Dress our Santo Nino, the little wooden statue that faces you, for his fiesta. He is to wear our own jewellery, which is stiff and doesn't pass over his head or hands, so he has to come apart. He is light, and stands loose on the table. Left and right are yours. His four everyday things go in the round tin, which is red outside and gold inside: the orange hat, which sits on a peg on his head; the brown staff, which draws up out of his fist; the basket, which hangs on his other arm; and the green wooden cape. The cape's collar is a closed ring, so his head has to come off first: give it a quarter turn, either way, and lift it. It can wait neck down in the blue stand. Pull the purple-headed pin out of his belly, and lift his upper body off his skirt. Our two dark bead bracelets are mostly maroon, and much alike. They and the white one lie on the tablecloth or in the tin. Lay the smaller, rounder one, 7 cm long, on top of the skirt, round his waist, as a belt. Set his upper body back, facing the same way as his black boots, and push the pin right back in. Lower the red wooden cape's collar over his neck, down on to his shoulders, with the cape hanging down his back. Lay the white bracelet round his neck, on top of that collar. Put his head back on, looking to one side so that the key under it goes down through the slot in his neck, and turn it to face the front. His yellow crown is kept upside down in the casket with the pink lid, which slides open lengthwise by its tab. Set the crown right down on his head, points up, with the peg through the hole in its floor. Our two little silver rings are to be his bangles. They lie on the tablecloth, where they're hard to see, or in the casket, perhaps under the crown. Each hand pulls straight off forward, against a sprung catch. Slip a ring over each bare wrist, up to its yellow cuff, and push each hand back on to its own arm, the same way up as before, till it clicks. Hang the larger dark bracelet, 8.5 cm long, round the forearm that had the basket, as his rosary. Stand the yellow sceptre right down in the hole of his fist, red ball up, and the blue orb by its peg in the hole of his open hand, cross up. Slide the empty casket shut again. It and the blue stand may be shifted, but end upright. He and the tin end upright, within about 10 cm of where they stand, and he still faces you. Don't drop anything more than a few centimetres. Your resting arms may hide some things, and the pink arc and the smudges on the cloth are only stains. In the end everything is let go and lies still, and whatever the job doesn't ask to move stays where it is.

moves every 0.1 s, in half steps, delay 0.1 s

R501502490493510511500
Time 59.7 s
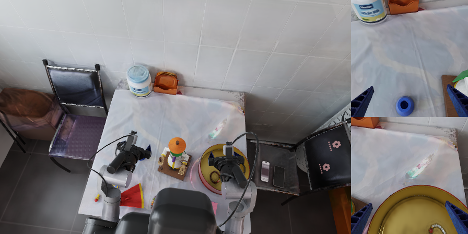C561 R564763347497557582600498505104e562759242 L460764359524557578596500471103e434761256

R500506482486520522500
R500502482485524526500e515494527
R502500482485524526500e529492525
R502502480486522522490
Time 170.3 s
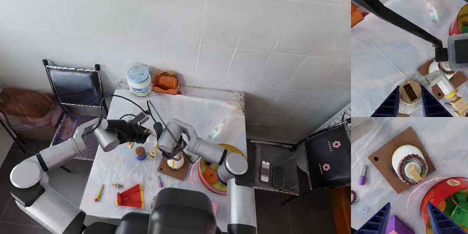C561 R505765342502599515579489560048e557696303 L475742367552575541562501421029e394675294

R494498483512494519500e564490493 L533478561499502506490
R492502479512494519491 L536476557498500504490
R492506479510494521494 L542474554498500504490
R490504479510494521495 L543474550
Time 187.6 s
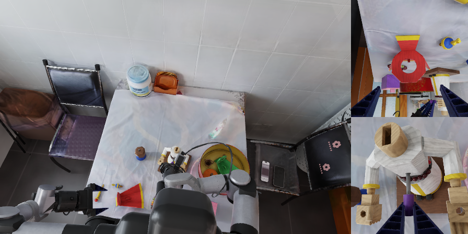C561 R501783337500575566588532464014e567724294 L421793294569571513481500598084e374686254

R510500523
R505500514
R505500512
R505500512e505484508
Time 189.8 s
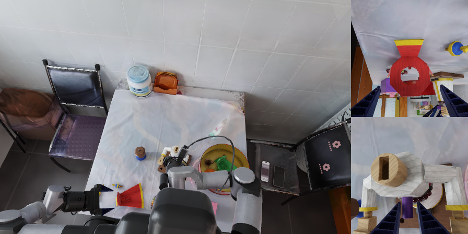C561 R505782343501575567588531464025e569719295 L428800295569571513481500598084e373695252

R490458463 L524526503e503536488
R494476477 L513512507
R494482481e497476510 L506508503
R496480478e495470513 L506510501
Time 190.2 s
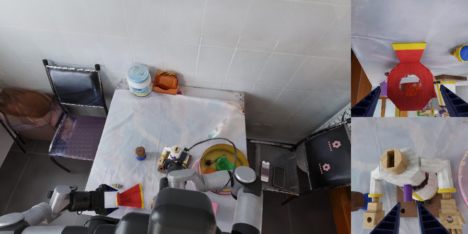C561 R504776337501575566588531464025e569717296 L432803296569571513481500598084e374700251

R496480480 L506508501
R496486482 L504506502
R496488484 L502506502
R495488486e495470511 L502506502
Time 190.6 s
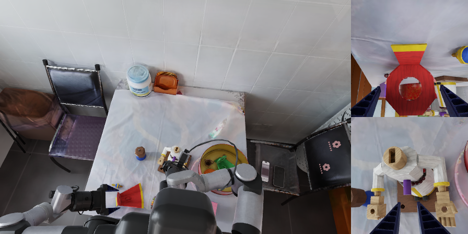C561 R504773335501575567588531464025e569713298 L433804296570571513481500598084e374701251

R495490488e493464513 L502506502
R497490490 L502506502
R497492488 L502506502
R497494488 L500506502
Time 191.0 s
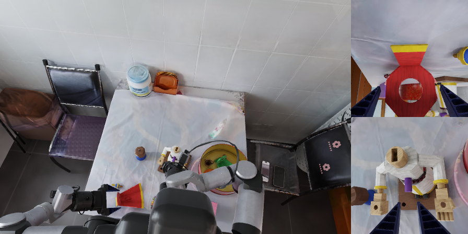C561 R504771333501575567588531464025e568708299 L434805296570571513481500598084e374702251

R497496492e495476507 L500504500500500500460
R497498494e495476507 L498502500500500500460
R498498496 L498502500500500502460
R497502494 L500502500500500502460
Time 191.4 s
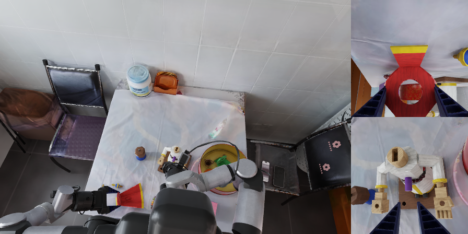C561 R504770333501574567588531464025e568706300 L434805296570571513481500598065e374702251

R497502494 L500502500500500500460
R497502494 L498502500500500500460
R495502494
R495502494
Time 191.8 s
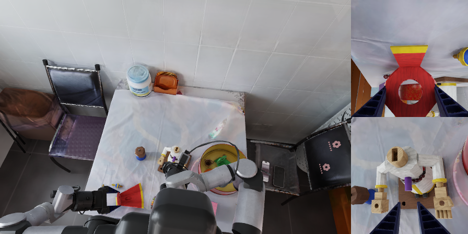C561 R504770332500575567588531465025e569706300 L434805296570571513481500598065e374702251

R498502496
R498500496
R498500496
R498500496
R498500496
R498500496
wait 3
R525506485490492499505 L500480500
R551512472481484496505 L500458502
R552510478485486496500 L506456503500502500490
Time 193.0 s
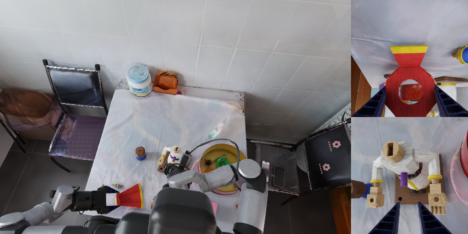C561 R509771329498579561591527468030e575704298 L433802296569571514481500598065e374698253

R548510475486484497509 L514454515504512500490
R555512470482482498509 L519442530508520499490
R554510476484486498505 L520444534508518499490
R550510477486484497500 L522448534508520499490
